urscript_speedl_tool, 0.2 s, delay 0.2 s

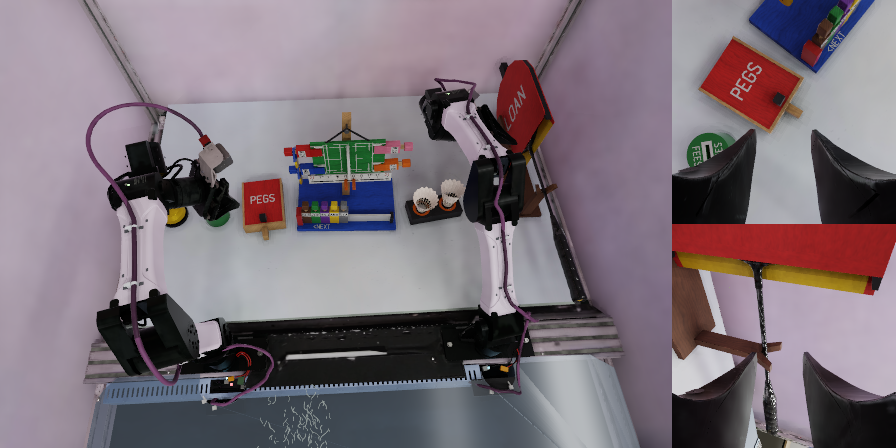R 405 802 642, 93 32 17, 33 -95 -1, 34. L -245 761 474, 64 57 51, 62 0 -78, 40. Camera 978, -1 88 47, 100 2 0

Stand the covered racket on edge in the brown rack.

halt
